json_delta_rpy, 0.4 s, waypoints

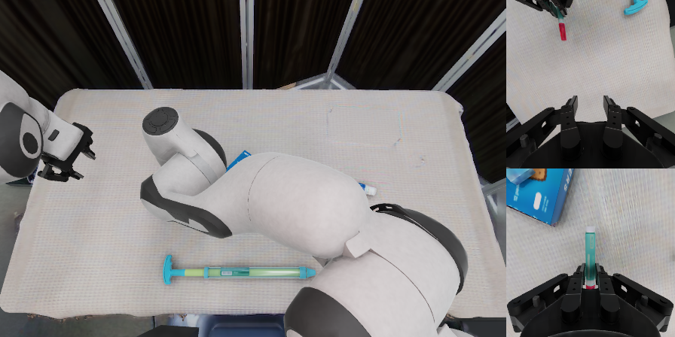R 491 193 72, -4 2 -100, -97 22 4, 16. L 471 417 226, 0 0 -100, -95 31 0, 44. Camera 233 3 870, 37 1 -93, 6 -100 1

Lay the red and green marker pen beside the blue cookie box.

{"right": {"position": {"x": 15.1, "y": 1.4, "z": -30.5}, "rotation": {"roll": -1.0, "pitch": -2.3, "yaw": -1.0}, "grip": 0.00}, "left": {"position": {"x": 0.1, "y": -0.1, "z": -0.1}}}
